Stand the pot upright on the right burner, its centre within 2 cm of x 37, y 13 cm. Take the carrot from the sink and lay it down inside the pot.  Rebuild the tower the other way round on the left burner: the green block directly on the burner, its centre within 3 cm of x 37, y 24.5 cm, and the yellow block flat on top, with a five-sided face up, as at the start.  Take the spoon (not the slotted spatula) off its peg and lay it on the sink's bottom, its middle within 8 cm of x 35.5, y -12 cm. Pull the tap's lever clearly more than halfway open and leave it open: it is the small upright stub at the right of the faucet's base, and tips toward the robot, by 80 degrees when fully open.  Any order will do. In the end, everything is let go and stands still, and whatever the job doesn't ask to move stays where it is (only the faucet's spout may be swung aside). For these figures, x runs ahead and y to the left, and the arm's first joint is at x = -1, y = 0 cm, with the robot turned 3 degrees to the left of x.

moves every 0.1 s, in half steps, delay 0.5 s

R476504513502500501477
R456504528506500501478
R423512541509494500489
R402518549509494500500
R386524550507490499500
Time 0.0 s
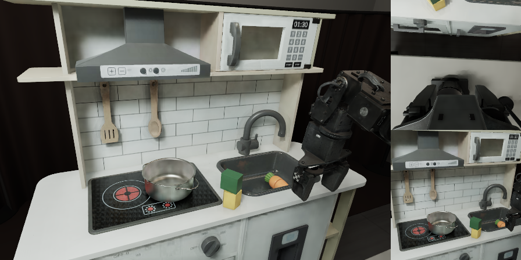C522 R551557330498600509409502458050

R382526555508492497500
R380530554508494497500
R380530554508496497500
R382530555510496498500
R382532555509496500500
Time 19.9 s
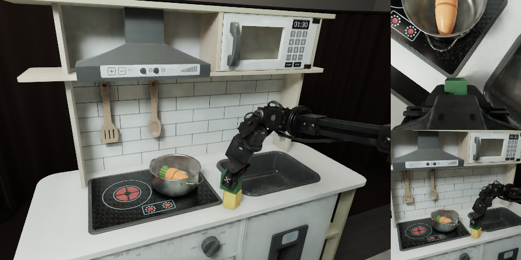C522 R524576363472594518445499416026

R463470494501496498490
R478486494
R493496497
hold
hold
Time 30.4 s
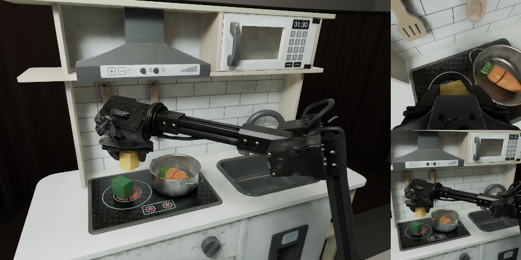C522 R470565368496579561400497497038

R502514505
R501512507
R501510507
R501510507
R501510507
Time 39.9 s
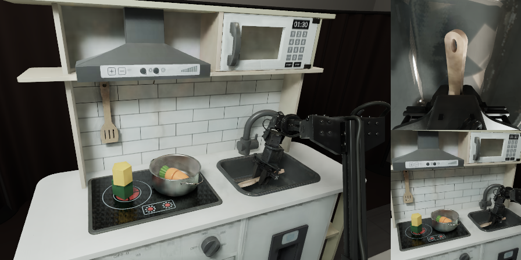C522 R550597396479597489457501590017

R505508504
R505506503
R505506504
R504506502
R502504501
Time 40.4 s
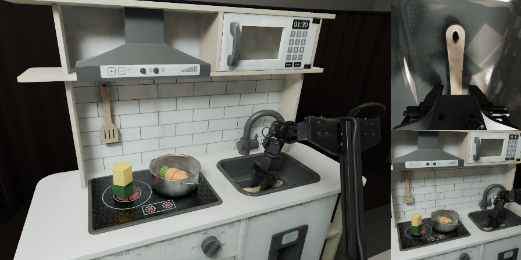C522 R550602396478597489457501590031

hold
hold
hold
R504468502501502498500
R505434503
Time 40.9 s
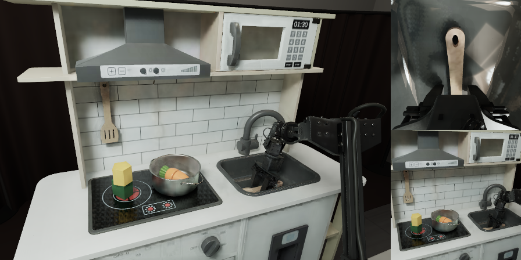C522 R550603396477597490458500591031

R501418503510490493500
R498406510522480490500
R499426517535464486495
R504448524547454480495
R502460529554450479495
R500464529555448477495
R503464530555452477495
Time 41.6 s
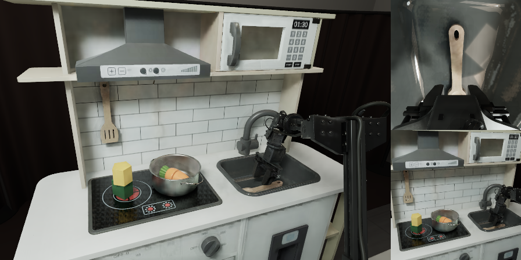C522 R552591397479598494455496589031

R506464529556452480500
R506468529554452479500
R506468529554454479500
R506472525549458481500
R510474522543464485500
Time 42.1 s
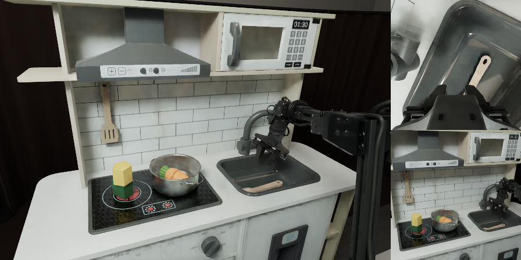C522 R554583405491595529422475557023

R509480519535470487500
R508490517529474489500
R506492516527476490500
R508492517524480491500
R503488521524480491500
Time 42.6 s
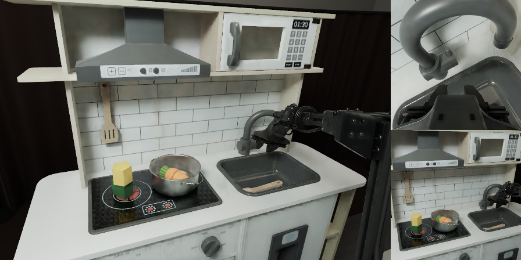C522 R554578413485574566402478502021

R500488524523480493500
R489492528518482495500
R480500533512484497500
R479506535504492500500
R479512535
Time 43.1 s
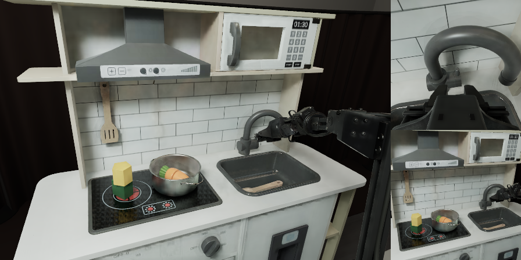C522 R555573418473555579404492473021

R482512529
R477510525
R482504514501496498495
R487500505501498498495
R490496502501498498495
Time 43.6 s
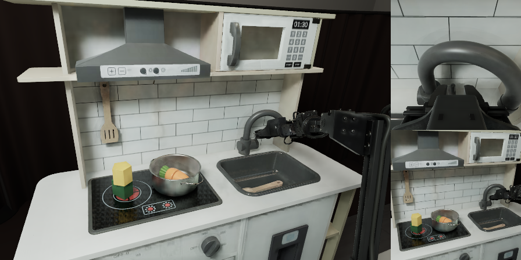C522 R555574426468547582407499464021

R490496502501498498495
R491496500501498498495
R493496501501498498495
R495496502500498500495
R496496500500498500495
